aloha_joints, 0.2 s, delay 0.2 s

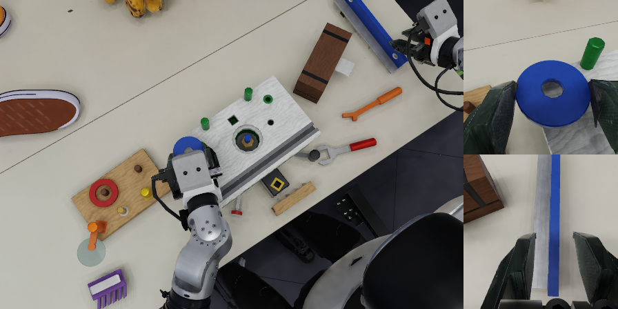R joints -4 -83 1 21 71 28 24, 298 -406 70, 76 1 -65, 1 -100 0, 31. L joints -34 47 -21 -32 -78 46 42, 347 83 109, 85 -31 -42, -34 -94 0, 55. Camera 164 128 771, 20 -15 -97, -59 -81 1
[-0.599, 0.823, -0.364, -0.553, -1.358, 0.811, 0.741, 0.68, -0.072, -1.455, 0.023, 0.374, 1.243, 0.489, 0.427, 0.38]

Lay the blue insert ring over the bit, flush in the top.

[-0.646, 0.720, -0.478, -0.659, -1.375, 0.857, 0.823, 0.17, -0.072, -1.455, 0.023, 0.374, 1.243, 0.489, 0.427, 0.39]
